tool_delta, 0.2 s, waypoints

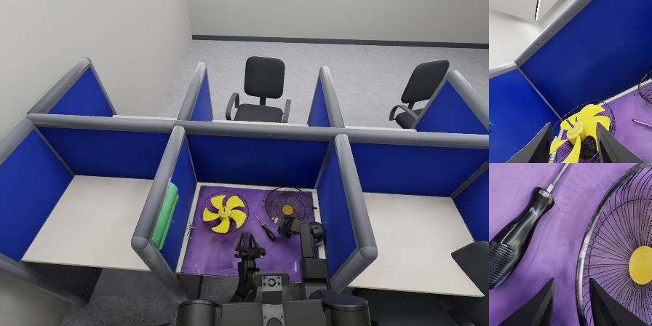R 194 1260 627, -24 88 42, 41 -30 86, 34. L 9 1074 489, -4 -15 99, 81 58 12, 43. Camera 1304, 0 76 65, 100 0 0

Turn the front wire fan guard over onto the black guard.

R503505505499500500501 L500500500500500500501
